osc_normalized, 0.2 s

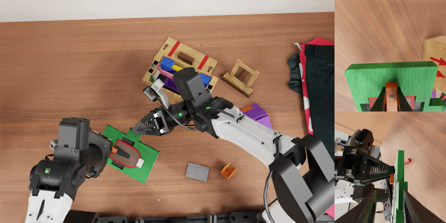R 250 99 186, -20 92 -32, 48 -20 -85, 32. L 213 189 146, 43 -23 -87, 75 -44 49, 12. Camera 24 31 896, 36 -1 -93, -4 -100 0

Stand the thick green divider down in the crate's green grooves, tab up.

[-0.002, 0.016, -0.011, 0.001, 0.003, 0.005, 0.31, 0.000, 0.004, -0.001, 0.005, 0.001, 0.004, 1.00]
